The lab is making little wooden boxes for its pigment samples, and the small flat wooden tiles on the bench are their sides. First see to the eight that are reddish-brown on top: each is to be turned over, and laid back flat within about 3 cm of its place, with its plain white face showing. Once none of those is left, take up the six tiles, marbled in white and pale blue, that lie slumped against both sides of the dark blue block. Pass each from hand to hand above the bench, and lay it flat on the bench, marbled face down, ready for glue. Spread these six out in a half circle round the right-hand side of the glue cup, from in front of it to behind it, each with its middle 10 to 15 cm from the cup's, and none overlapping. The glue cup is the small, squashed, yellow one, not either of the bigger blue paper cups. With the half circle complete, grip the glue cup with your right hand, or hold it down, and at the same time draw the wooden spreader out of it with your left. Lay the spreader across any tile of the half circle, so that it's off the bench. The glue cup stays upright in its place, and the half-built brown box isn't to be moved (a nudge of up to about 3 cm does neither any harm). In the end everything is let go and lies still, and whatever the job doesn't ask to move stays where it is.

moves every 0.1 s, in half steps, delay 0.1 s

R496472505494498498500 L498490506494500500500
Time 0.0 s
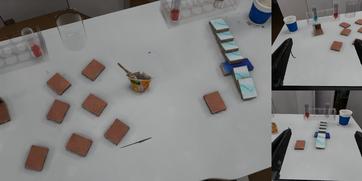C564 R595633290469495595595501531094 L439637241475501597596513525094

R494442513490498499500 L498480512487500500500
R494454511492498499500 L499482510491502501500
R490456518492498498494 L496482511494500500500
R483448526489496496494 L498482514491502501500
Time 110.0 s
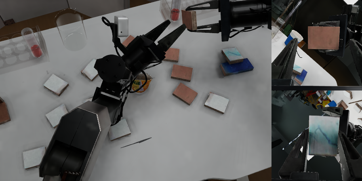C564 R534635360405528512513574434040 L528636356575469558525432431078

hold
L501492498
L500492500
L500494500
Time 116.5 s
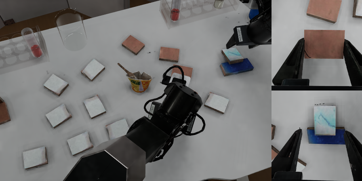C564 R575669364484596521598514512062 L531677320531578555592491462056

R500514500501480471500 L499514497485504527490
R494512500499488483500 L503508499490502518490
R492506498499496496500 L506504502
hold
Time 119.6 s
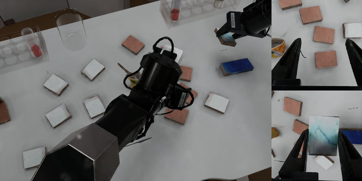C564 R561656364460589523592540505040 L527658331548565559585483450068

R445442495498510537490 L476446543518508476500
R449450494497510537490 L479454539516508476500
R452456491497508537490 L481458540517508474500
R455464490494508538490 L484464537517506474500
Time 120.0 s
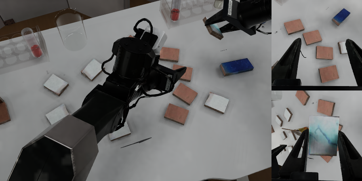C564 R551646363440576525578563497040 L524647339563547562577474442068

R458466488492508537490 L483472534516506476500
R461472490492506537490 L486480529514508475505
R463474490492504537490 L488480530514508475505
R470478490490504537490 L488484530516508476505
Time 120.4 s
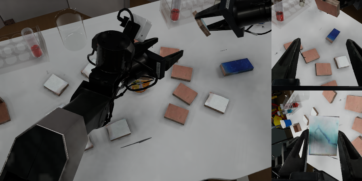C564 R542640362421556525555582487040 L523639346574524562567468433072

R470478490488502536490 L491484529517508474500
R472482489488500536490 L494488525515508473500
R473484491488500536490 L496490524516508476500
R478490491488500536490 L499490523516510476500
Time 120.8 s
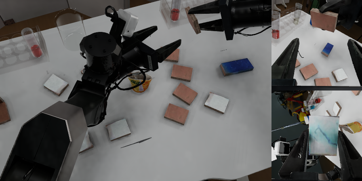C564 R537636361411539523534592479040 L522635350580505559557464426074

R480492491489498534490 L500492521516510478500
R488502492491498520490 L497498516511504487500
R488502492492498518490 L500500513509504486505
R485494493490496526490 L505494510512508481505
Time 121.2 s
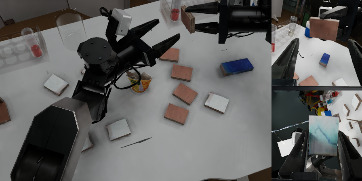C564 R533634360405521521515595472040 L522634353583489555548464420075

R485500493491496522490 L505494510514506483500
R487504494488496524490 L505506510512506483500
R484498491486494531490 L508502509514510477500
R490504493494494519490 L507504504511506487500
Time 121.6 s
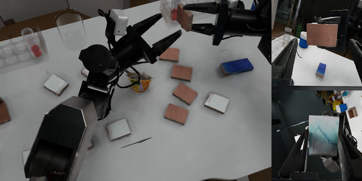C564 R531632359402501518494593463040 L524631354583470548537465414078

R496510494499496504490 L503510503
hold
R499496497 L500494500
R499494497 L500496500
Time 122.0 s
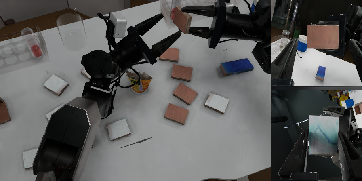C564 R530634359401500517493592461040 L524634355582469547537465414078

R499494497 L500496500
R499496497
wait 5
L511500504
L521500507
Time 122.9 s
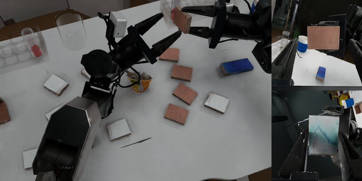C564 R530634359401500516493592461040 L524633355582469547537466413078

L527500507499502497500
L525510506
L515510505
L513508506
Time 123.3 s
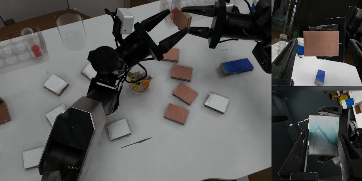C564 R530634359401500516493592461040 L528632356583468546536467413078

L515506507
L517508506
L517510506
L511510504498500499460
